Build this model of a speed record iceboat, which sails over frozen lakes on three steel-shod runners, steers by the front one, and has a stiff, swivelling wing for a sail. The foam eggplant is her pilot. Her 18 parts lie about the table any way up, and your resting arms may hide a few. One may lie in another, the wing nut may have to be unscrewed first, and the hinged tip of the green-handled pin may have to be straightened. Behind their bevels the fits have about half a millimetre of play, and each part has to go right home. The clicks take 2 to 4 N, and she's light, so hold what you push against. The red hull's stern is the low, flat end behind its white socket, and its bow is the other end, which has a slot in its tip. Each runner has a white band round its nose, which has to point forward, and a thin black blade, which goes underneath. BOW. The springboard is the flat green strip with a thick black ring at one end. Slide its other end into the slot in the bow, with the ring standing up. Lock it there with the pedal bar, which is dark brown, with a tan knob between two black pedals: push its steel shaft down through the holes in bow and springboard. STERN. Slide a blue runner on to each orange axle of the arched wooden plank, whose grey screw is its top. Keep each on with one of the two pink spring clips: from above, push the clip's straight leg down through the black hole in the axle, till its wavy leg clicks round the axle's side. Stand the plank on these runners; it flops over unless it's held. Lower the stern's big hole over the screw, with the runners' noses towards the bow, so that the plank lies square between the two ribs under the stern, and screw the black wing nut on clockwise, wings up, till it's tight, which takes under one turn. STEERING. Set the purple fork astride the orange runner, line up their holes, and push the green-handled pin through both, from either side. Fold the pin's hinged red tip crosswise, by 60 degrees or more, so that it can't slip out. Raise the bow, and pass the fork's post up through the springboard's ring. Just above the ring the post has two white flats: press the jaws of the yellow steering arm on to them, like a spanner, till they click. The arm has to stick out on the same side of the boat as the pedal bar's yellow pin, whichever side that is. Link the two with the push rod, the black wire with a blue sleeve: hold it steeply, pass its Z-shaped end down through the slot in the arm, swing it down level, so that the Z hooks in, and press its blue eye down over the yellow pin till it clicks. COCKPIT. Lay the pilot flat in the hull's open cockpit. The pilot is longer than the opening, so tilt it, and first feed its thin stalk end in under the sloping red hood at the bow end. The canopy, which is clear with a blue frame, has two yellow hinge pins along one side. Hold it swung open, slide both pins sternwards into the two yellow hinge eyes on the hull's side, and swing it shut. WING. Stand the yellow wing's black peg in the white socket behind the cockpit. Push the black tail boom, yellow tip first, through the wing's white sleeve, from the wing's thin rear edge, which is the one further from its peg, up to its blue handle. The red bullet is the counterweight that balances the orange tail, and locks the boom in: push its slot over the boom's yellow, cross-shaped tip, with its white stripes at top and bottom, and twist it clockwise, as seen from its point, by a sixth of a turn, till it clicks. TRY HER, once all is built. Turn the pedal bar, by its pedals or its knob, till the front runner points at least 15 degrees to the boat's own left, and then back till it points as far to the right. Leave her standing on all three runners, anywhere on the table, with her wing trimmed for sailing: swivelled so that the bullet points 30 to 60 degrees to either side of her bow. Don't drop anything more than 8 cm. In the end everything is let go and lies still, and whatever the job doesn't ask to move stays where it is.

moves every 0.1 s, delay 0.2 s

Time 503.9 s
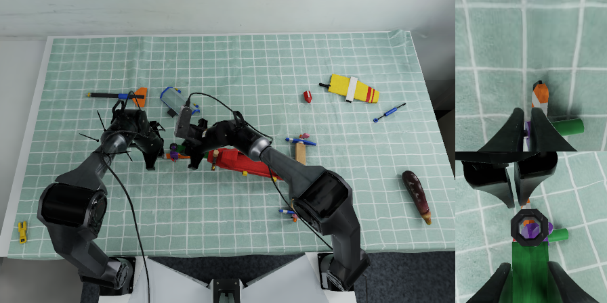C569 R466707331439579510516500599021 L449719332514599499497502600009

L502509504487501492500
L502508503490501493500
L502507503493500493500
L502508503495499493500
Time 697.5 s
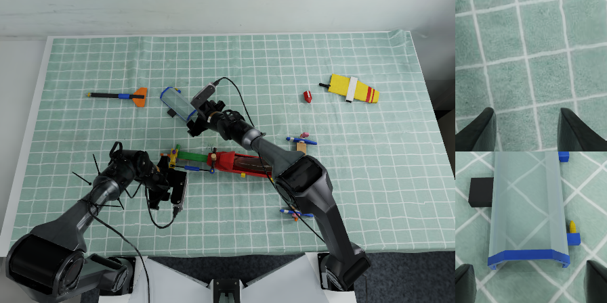C569 R472723368449570550567496574067 L459714302521598495486499401037

R494508504
R495509503499500498500
R496508501
R497508501
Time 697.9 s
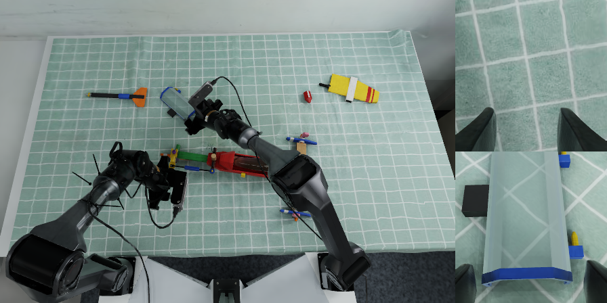C569 R470725370449570551567495574067 L459714302521598495486499401037

R497509501
R498508501
R499506499
R500504498
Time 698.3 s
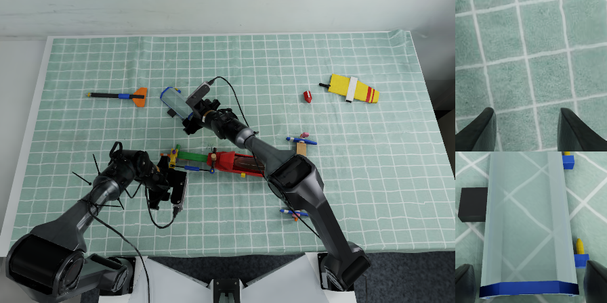C569 R468727371450570551567494574067 L459714302521598495486499401037

R501502498
R501502498
R501503497
R501502498
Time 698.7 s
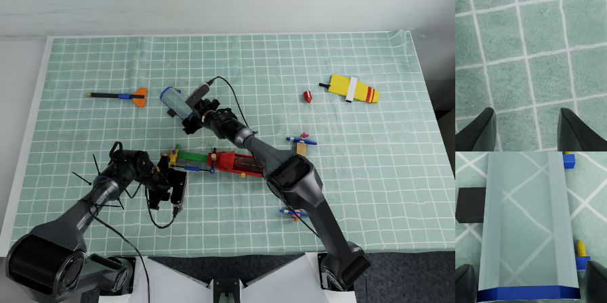C569 R468727371450570551567494574067 L459714302521598495486499401037

hold
R500501499499500500478
R500500500500500500478
R500500500500500500487
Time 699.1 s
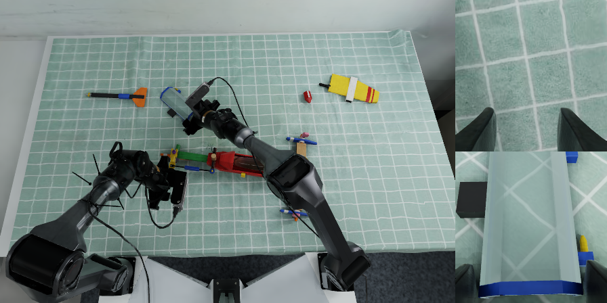C569 R468728371451571550567495574058 L459714302521598495486499401037

R500500500500500501487
R500500500500500500487
hold
hold
hold
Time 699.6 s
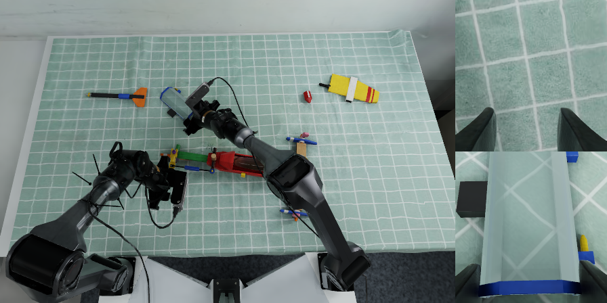C569 R468728371450571550567495574058 L459714302521598495486499401037

hold
R500496500
R500493500
R500489500
R500486500
R500487500
R500488500
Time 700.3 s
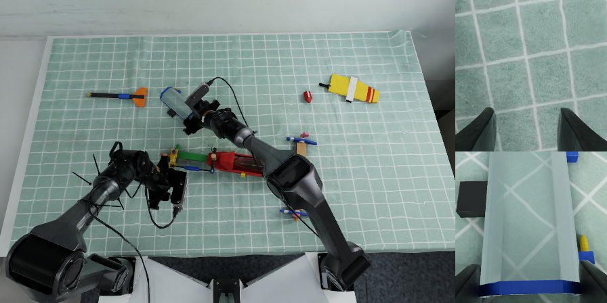C569 R468728371451572549567495574058 L459714302521598495486499401037

R499489501
R499489501
R499489501
R499489502
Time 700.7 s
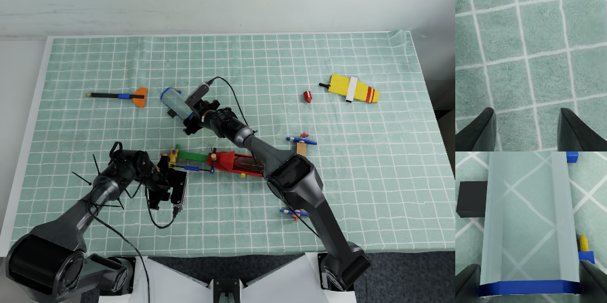C569 R469727370451573549567495574058 L459714302521598495486499401037

R499490502
R499493501
R499495501
R499497501
hold
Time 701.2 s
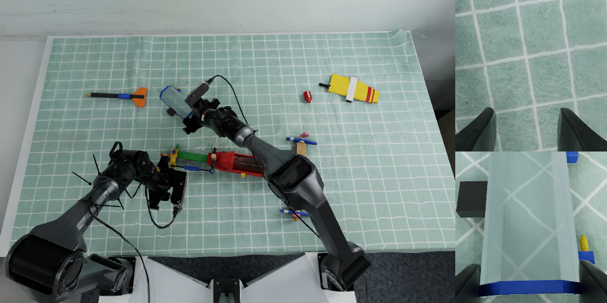C569 R468725371451572549567495574058 L459714302521598495486499401037

hold
hold
hold
hold
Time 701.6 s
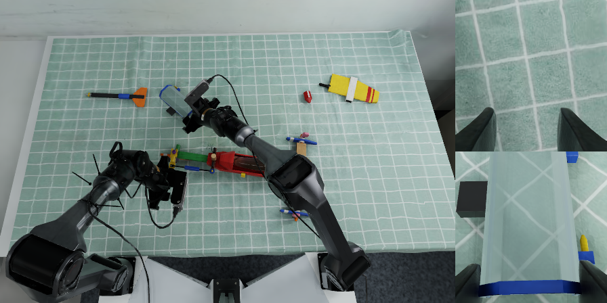C569 R468724371451571550567495574058 L459714302521598495486499401037

R499491497500501503490 L501497503500496500500
R498481494500501506490 L502494506499492500500
R498469490501502510490 L503491509498487499500
R498461487502504513490 L504489513498483499500
R498463488502504513490 L504490511498484499500
R503463488502507513490 L504490511497482499500
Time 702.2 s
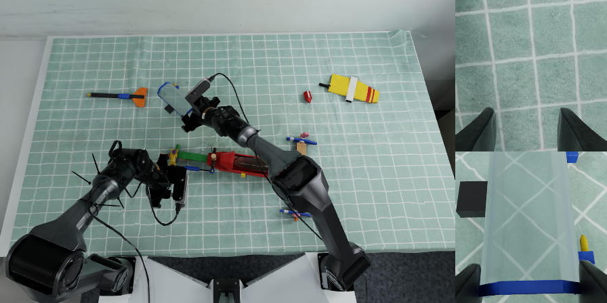C569 R468718369447568550568499573058 L459713304522598497494498400037

R509464487502509514490 L504490511496481498500
R510473490502508511490 L503491509496484498500
R518476491502511511490 L503492510495482498500
R526478490501515511490 L504491512495480498500
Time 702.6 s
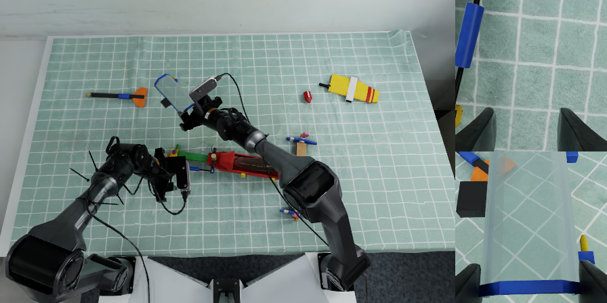C569 R469703364441558556573510567058 L460709308524597501516497401037

R536487489500518509490 L505490514494477498500
R542493489500520507490 L505490514494476498500
R532499493500515503490 L503494509495483498500
R527506495499513500490 L503495509495483498500
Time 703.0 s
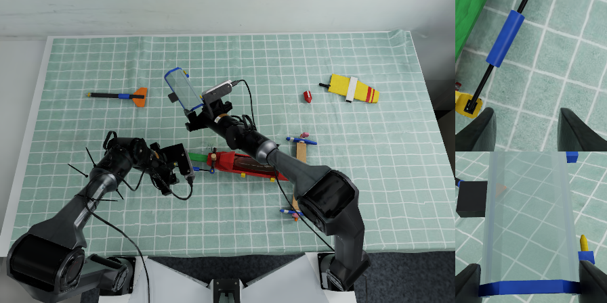C569 R478696360445551566582517554058 L462706312526597503538493408037

R525510495499511499490 L504494511495481497500
R519510495499508498490 L504492514494477497500
R512508498499505498490 L504491515494475496500
R507505499 L504491515493475496500
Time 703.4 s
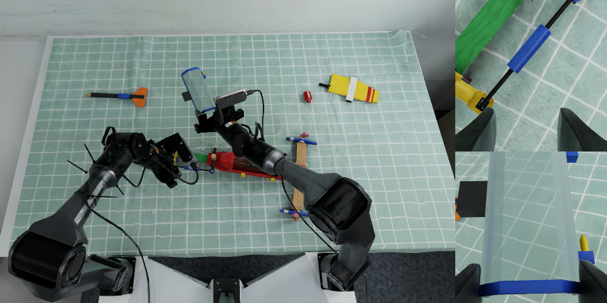C569 R485696358453551572588519544058 L462704315528596505556488418037

R505505499 L504491514493476496500
R504504499 L504492514493476496500
R504505500 L504492514493476496500
R504504500 L504492515493476495500
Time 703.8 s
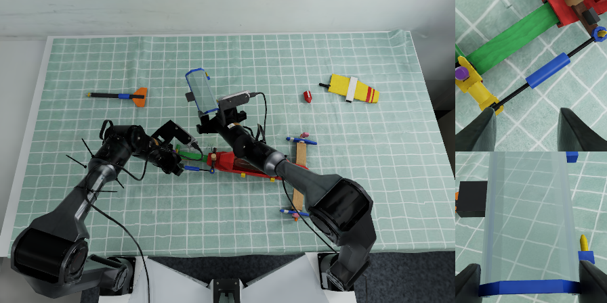C569 R486697358454551573589519542058 L463701319530595507573482434037

R503503500 L504492515493476495500
R501502500 L504492515493476495500
L504492515493476495500
L503492515493476495500
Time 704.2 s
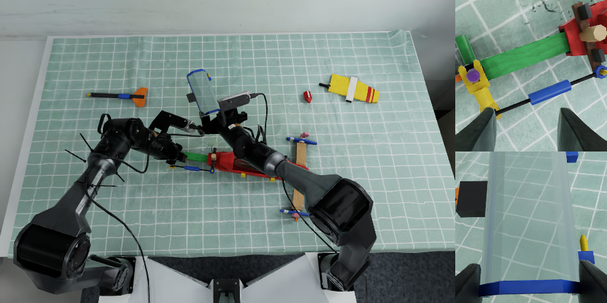C569 R486697358455552573589518542058 L465698323533594510588474460037

L503492515493476494500
L503493515493476494500
L503493515493476494500
L503493515492476494500
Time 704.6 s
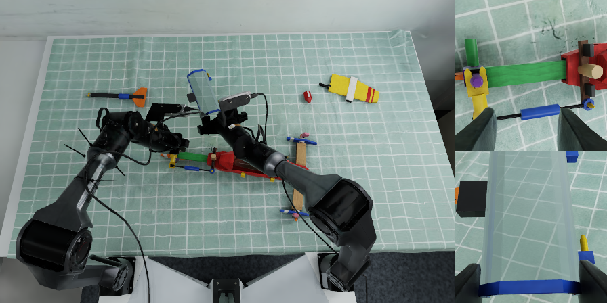C569 R487697358456552573589518541058 L465695328535593513593467487037

L503493515492476494500
L503493515492477493500
L503493515493477493500
L503493515493477493500
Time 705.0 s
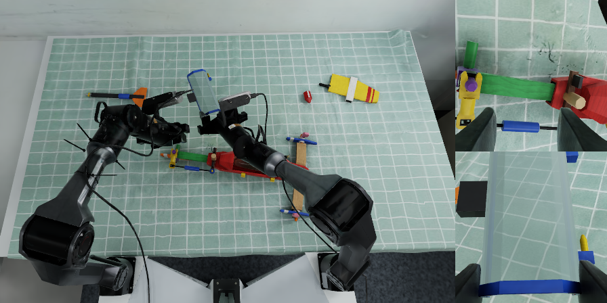C569 R487697358456552573589518541058 L466693332537591516591461514037

L503493515493477493500
L502493516493477493500
L502493516492477493500
L502494517492477492500
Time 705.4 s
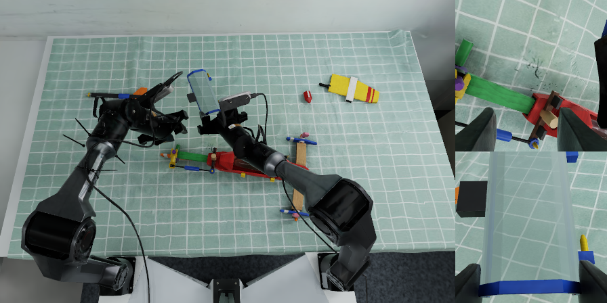C569 R487697358456552573589518541058 L467690337539590520581456539037

L502494516492477492500
L502494515492477492500
L502494515492477492500
L502494516492477492500
